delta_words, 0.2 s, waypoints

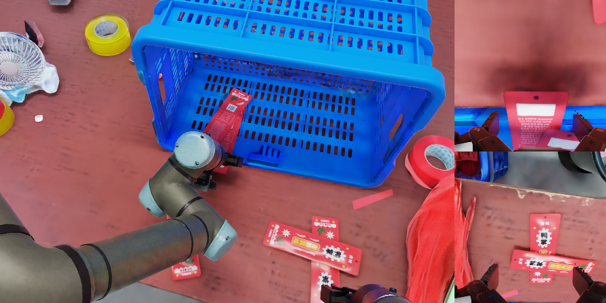R 251 807 191, 6 91 41, -99 0 14, 88. L -26 933 580, 13 87 48, -97 0 25, 87. Camera 965, 0 84 54, 100 0 0

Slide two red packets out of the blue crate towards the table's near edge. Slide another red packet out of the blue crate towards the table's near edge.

R right 1 up 1 tipaway 0 L right 1 down 2 tipaway 0 close 40
